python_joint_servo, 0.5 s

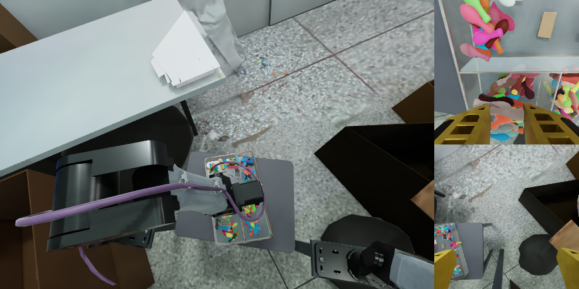R joints -12 77 98 -83 -5 -11, 278 -355 316, 49 -2 -87, 0 -100 2, 93. L joints -70 121 52 -21 0 -86, 102 30 -98, 0 1 -100, 28 -96 -1, 26. Camera 51 0 561, 37 11 -92, 13 -99 -7
right.servo_j([-0.211, 1.343, 1.718, -1.443, -0.086, -0.191])
right.gripper.move(0.093)
left.servo_j([-1.223, 2.120, 0.908, -0.369, 0.002, -1.506])
left.gripper.move(0.026)

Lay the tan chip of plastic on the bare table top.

left.servo_j([-1.219, 2.103, 0.902, -0.372, 0.004, -1.502])
left.gripper.move(0.044)
